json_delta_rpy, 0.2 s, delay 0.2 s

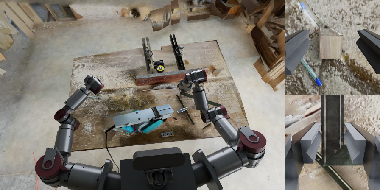R 570 -318 60, 33 -16 -93, -46 -89 -1, 30. L 672 385 73, 43 18 -88, 60 -79 13, 61. Camera -88 44 1210, 49 -3 -87, -10 -99 -2

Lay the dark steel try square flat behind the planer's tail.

{"right": {"position": {"x": -15.6, "y": 34.3, "z": 40.1}, "rotation": {"roll": 6.6, "pitch": -1.5, "yaw": 10.4}, "grip": 0.00}, "left": {"grip": 0.75}}
